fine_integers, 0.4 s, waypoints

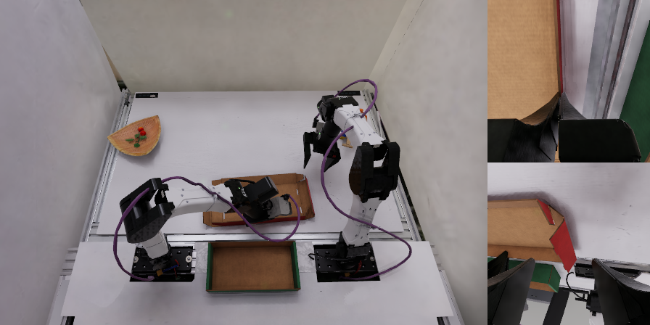R 304 -225 96, -14 19 -97, -12 -98 -17, 72. L 126 -15 24, 3 -42 -91, -100 -8 1, 2. Camera -181 18 937, 51 1 -86, 0 -100 -1
30355,-22535,9599,-29493,1560,2192,7189,12639,-1513,2351,20679,-19047,4435,250

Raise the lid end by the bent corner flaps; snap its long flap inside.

34191,-20273,6600,-31124,3373,1892,7325,12636,-1520,2349,20679,-19042,4434,0
